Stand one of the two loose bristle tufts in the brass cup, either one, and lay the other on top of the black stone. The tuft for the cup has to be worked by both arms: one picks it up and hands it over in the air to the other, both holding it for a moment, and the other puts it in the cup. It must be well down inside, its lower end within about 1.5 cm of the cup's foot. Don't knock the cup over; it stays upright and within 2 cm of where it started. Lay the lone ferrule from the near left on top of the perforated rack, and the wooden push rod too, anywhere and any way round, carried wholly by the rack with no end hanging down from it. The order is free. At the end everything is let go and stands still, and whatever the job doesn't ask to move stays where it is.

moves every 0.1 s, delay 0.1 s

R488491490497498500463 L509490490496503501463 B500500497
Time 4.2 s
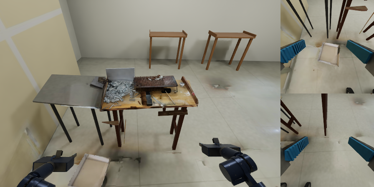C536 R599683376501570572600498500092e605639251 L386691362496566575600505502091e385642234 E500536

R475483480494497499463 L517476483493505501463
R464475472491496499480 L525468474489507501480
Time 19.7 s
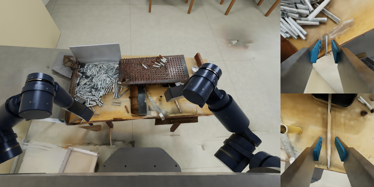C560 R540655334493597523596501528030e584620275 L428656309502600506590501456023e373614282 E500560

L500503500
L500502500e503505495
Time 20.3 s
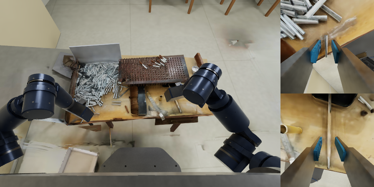C560 R540655334493597523596501528030e584620275 L428658309502600505589500455023e374616280 E500560

L500500500
hold
L499499500
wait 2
L500499500
hold
L500500500500500500477
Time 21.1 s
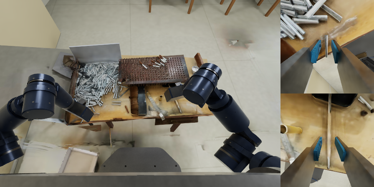C560 R540655334493597523596501528030e584620275 L427658309502600505589500455023e374616280 E500560

L500500500500500500477
L500499500500500500494
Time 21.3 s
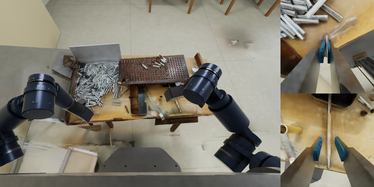C560 R540655334493597523596501528030e584620275 L427658309502600505589500455006e374616280 E500560

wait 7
R501500500 L502485502
R501500501 L505469505
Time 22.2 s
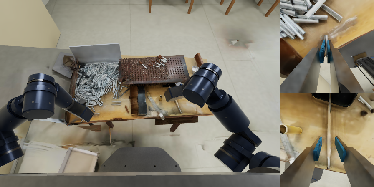C560 R540655334493597523596500528030e584620275 L427657309502600504590500455005e374615281 E500560

R501502501 L516457514501501499496
R500504500 L524452521502502499496
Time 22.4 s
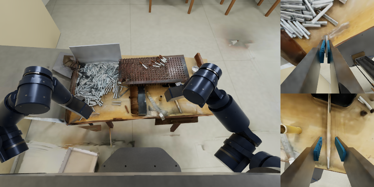C560 R541655334493597523596500529030e585620275 L429649311502600504589500455005e378613285 E500560

R500503500500501500471 L533457529504502498496e522461538
R500501500500501500471 L538464535505502497496e519458534
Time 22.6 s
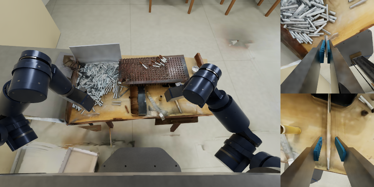C560 R541655334493597523596500528021e585620275 L435639316504600506589500454005e384606292 E500560

R501500500500500500488 L541472539505503497496
R501500500500500500493 L545477539505503497496
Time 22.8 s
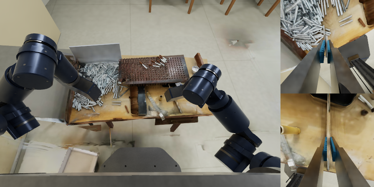C560 R541655334493597523596500528008e585620275 L443633324505599510588500453005e389598299 E500560

R500500500500500500493 L546485540505503497496
R500500500500500500493 L547492541505503497496
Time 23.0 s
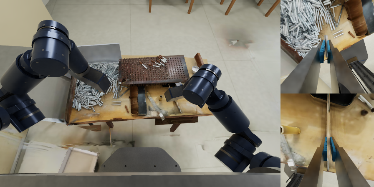C560 R541656334493597523596500528008e585620275 L453629332508599512587500451005e395592303 E500560

L547497542505502497496
L547498542505502498496
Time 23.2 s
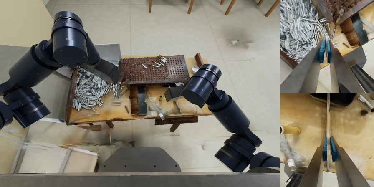C560 R541656334493597523596500528008e585620275 L462628341510598516586499449005e402587305 E500560

L546498541505503498496e542482499
L546498540505503497496e543481496
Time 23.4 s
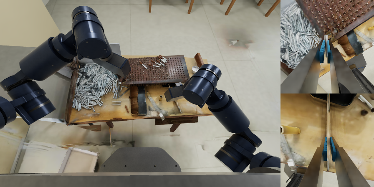C560 R541656334493597523596500528008e585620275 L472628351512597519585500447005e409583306 E500560

L534505528503501497496
L522510518
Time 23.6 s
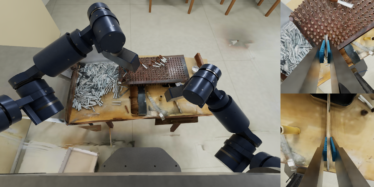C560 R541656334493597523596500528008e585620275 L481628358514597522584500446005e417579305 E500560

L510512509
L504509502
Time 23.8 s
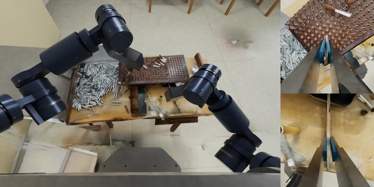C560 R541656334493597523596500528008e585620275 L484631361515596523584500446005e420578305 E500560

L500506500501501500514
L500502500501501500514
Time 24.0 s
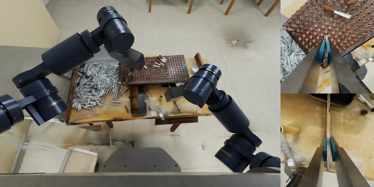C560 R541656334493597523596500528008e585620275 L485632362515596523584500446009e421578305 E500560

L500500500500500500505
hold
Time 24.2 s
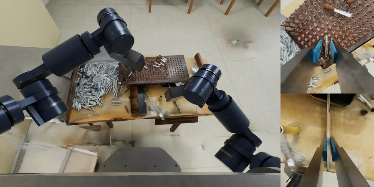C560 R541656334493597523596500528008e585620275 L485632362515596523584500446019e421579305 E500560

hold
hold
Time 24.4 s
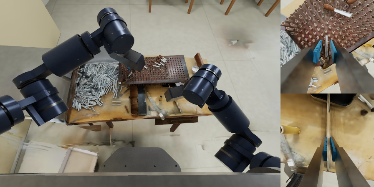C560 R541656334493597523596500528008e585620275 L485632362515596523584500446019e421578305 E500560

L500492500
L500484500
L500482500
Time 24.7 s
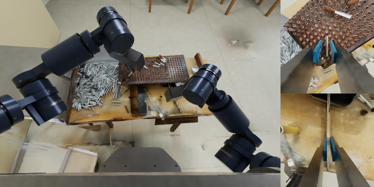C560 R541656334493597523596500528008e585620275 L484631362515596523584500446019e421578305 E500560

L500483500
L500490500
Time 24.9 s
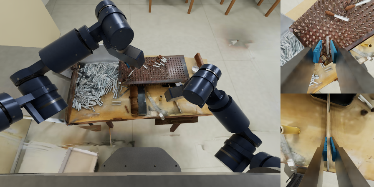C560 R541656334493597523596500528008e585620275 L484627362514596523584501446019e421576305 E500560

L500497500
hold
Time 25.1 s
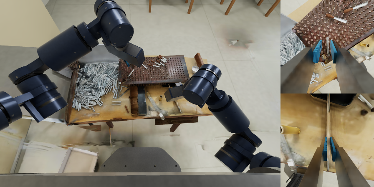C560 R541656334493597523596500528008e585620275 L484626362514596523584501446019e421574306 E500560

hold
R502492492 L495500483499508501500
R505483484 L489500467499517501500
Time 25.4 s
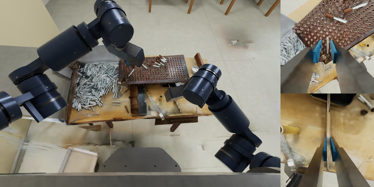C560 R541655333493597523596500528008e585620274 L484625361515596523583500443019e420575306 E500560

R508481472 L482505452498524502500
R510482463 L480507441497529503500
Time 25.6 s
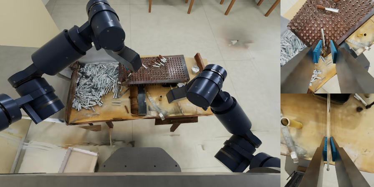C560 R542651329493597523596500528008e585621273 L482624352518596520573500432019e416580305 E500560

R507465474 L479514439497531503500e482537488
R503447489 L480520441497531503500e486540484
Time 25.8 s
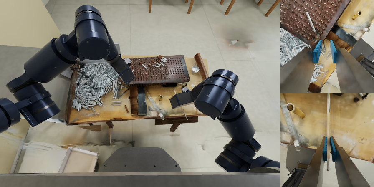C560 R545646322493597523596500528008e583621272 L478626339520597513555500416019e410587304 E500560

R500444510 L481528443497530503500
R499449525e521450561 L482532445497530502500
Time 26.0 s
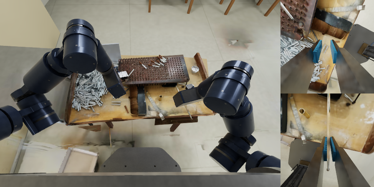C560 R545635321493597523596501527008e580616279 L474631327520598507534500406019e407595301 E500560

R501471546499498499493 L483534450497528502500
R498492560498498499493 L484533455497526503500e492531478
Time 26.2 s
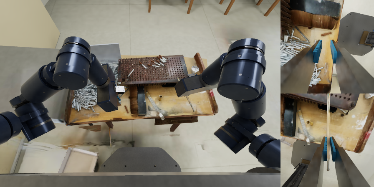C560 R544626328493597523596500528008e585606290 L471638315519598501512498401019e403601298 E500560

R500499565 L491532474498514502500e499531475
R499498565499500500493 L498532490
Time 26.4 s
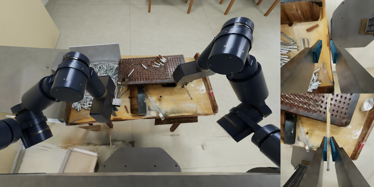C560 R544625341494598521595500530008e587599296 L467645307517598495496496400019e401607293 E500560

R499499563498500500493 L499523497
R498499561498500500493 L499515499e504516484
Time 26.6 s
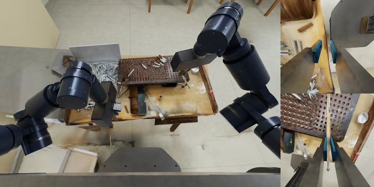C560 R544626354494598519595500530008e587591301 L468650305517598495494496400019e401611290 E500560

R498508540 L500507500e510514484
R499518520 L501502499
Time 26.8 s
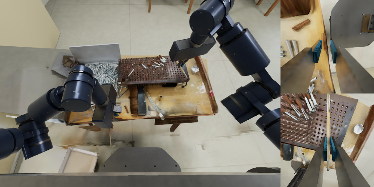C560 R543626366493598518595501530008e585584304 L467653305517598495493496400019e401613287 E500560

R500514508
R500504502
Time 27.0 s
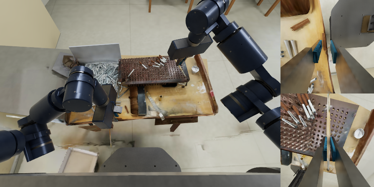C560 R543629369493598518595501530008e585583305 L467653305517598495494496400019e402614286 E500560

hold
hold
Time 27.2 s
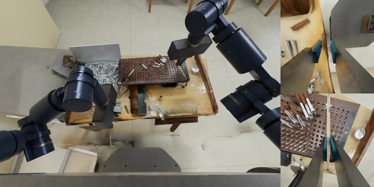C560 R543630369493598518595501530008e585583304 L467653305517598495494496400019e402615286 E500560

R499506498 L499503502501496500500
R499513497 L499506505501492499500
R500513498 L499507503500494499500
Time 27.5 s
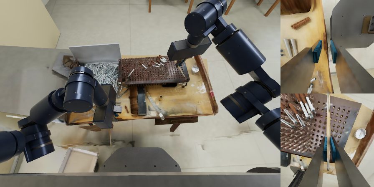C560 R543632369493598518595501530008e585584304 L467654306517599496498497400019e402615285 E500560

R500509499 L499506501500497500500e508509488
R500504500500499500515 L500505501e510509487
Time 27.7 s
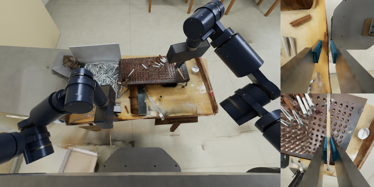C560 R543634369493598518595501530008e585586303 L467656307517598497501497400019e402617284 E500560

R500501500500499500515 L501506499
R500500500500500500507 L500503499500500500481
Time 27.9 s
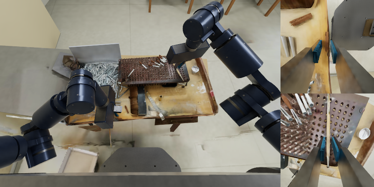C560 R543635369493598518595501531019e585586303 L467657307518598497502497400019e404618281 E500560

L500501500500500500481
hold
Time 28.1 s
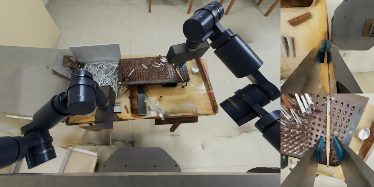C560 R543635369493598518595501531023e585586303 L467657307518598497502497400004e404619281 E500560

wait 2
R500491500
R500482500
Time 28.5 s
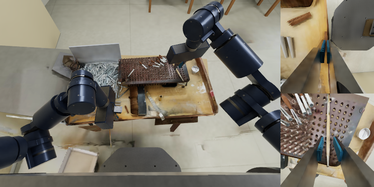C560 R543634369493598518595501531023e585586303 L467657307518598497502497400004e404619281 E500560

R500479501 Le508504494
R500480501 Le509504492
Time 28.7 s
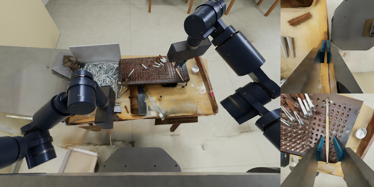C560 R543630369493598518595501531023e585584304 L467657307518598498502497400004e405619280 E500560

R499488500
R499497500
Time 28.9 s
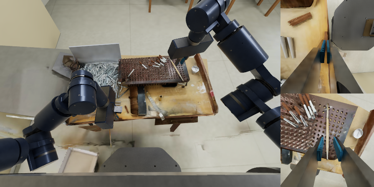C560 R543627369493598518595501531023e584582305 L467657307518598498502497400004e405620279 E500560

R500500500
hold
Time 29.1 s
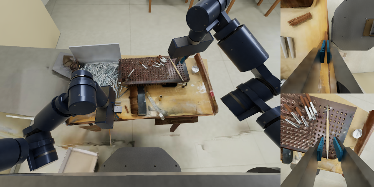C560 R543627369493598518595501531023e584582305 L467657307518598498502497400004e406620279 E500560

hold
hold
hold
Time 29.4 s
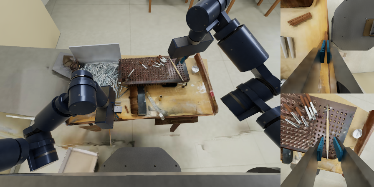C560 R543627369493598518595501531023e584582305 L467657307518598498502497400004e406620279 E500560

hold
R490497487498502505500 L503486500500501493497
R480495475496504511500 L505473500500501485497
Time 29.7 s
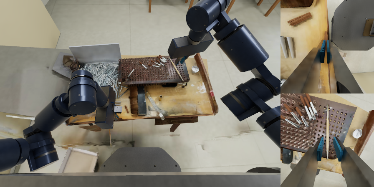C560 R542626368492598518595502530023e584582305 L468656307520598497502497400004e405620279 E500560

R471494462494505517500 L517466502500502477497
R465492454493506521500 L527464504500503472497
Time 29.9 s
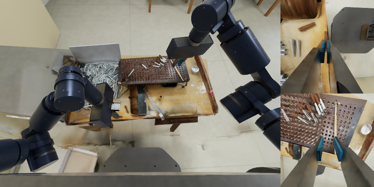C560 R537624362483597515596513526023e585586303 L470650307532595497500497400004e404621277 E500560

R465494450493506521500 L539470507500502470497
R466496449493506521500e488543471 L547477509500502471497
